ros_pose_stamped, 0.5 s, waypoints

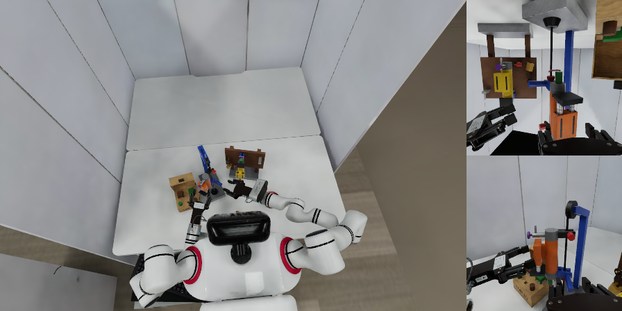R 356 20 225, 51 79 -33, 84 -55 -1, 38. L 332 145 224, 94 -26 20, 27 96 -1, 62. Camera -112 20 1326, 49 -3 -87, -10 -100 -2
right_pose: {position: {x: 0.3556, y: 0.0195, z: 0.2252}, orientation: {x: -0.717, y: -0.386, z: -0.508, w: 0.280}}
right_gripper: {position: 0.0377}
left_pose: {position: {x: 0.3325, y: 0.1453, z: 0.2245}, orientation: {x: 0.083, y: 0.627, z: -0.107, w: 0.767}}
left_gripper: {position: 0.0616}

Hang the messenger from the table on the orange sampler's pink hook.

right_pose: {position: {x: 0.2916, y: -0.0403, z: 0.0950}, orientation: {x: -0.716, y: -0.440, z: -0.464, w: 0.282}}
right_gripper: {position: 0.0376}
left_pose: {position: {x: 0.2999, y: 0.1611, z: 0.2243}, orientation: {x: 0.139, y: 0.615, z: -0.175, w: 0.756}}
left_gripper: {position: 0.0624}
